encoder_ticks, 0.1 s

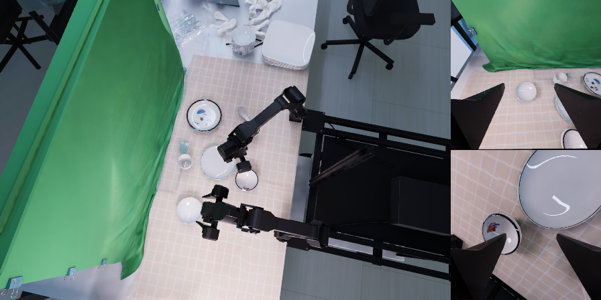R joints 46 112 90 -58 -12 21, 259 24 89, -2 27 -96, 45 -86 -25, 86. L joints -1 72 83 -49 1 1, 357 290 315, 78 -3 -63, -4 -100 0, 86. Camera 258 353 1322, 5 -29 -96, -98 -19 0
2573,3324,3077,1393,1916,2283,86,2035,2869,2990,1486,2061,2058,86

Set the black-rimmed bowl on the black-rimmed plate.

2628,3378,3099,1374,1897,2309,86,2035,2869,2990,1486,2061,2058,86
